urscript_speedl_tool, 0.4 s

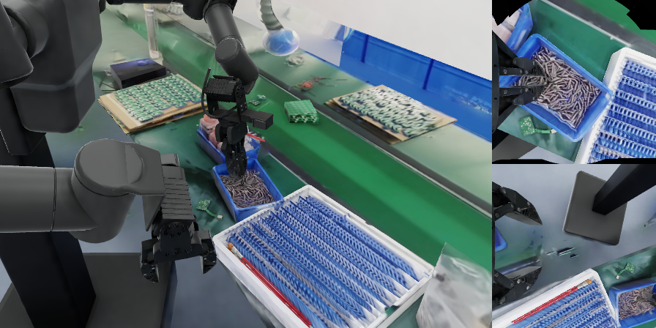R -108 587 493, -7 95 30, 97 0 24, 79. L -14 677 919, 15 98 -9, -53 0 -85, 17. Camera 736, 1 58 82, 100 -1 0

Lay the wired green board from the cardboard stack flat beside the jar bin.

speedl(in_tool([0.000, 0.000, 0.000, 0.00, 0.00, 0.00]), a=5) # right
rq_move(67) # right
speedl(in_tool([0.013, -0.027, -0.164, 0.07, 0.15, -0.26]), a=5) # left
rq_move(212) # left
